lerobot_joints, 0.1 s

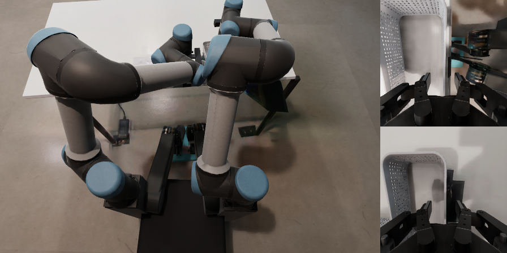R joints -187 -54 80 -114 -86 -18, 711 -187 41, -1 8 -100, 19 -98 -8, 44. L joints -218 -68 104 -127 -88 46, 547 3 36, 5 1 -100, -99 -11 -5, 44. Camera -164 -50 888, 46 2 -89, 2 -100 -1
{"right_j1.pos": -187.2, "right_j2.pos": -54.1, "right_j3.pos": 79.6, "right_j4.pos": -114.2, "right_j5.pos": -85.8, "right_j6.pos": -18.0, "right_grip.pos": 52, "left_j1.pos": -218.1, "left_j2.pos": -68.5, "left_j3.pos": 104.0, "left_j4.pos": -127.5, "left_j5.pos": -87.9, "left_j6.pos": 45.8, "left_grip.pos": 52}

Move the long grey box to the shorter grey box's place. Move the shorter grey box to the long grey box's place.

{"right_j1.pos": -187.2, "right_j2.pos": -54.0, "right_j3.pos": 79.9, "right_j4.pos": -114.6, "right_j5.pos": -85.8, "right_j6.pos": -17.9, "right_grip.pos": 5, "left_j1.pos": -218.0, "left_j2.pos": -68.3, "left_j3.pos": 104.1, "left_j4.pos": -127.6, "left_j5.pos": -87.9, "left_j6.pos": 45.9, "left_grip.pos": 5}
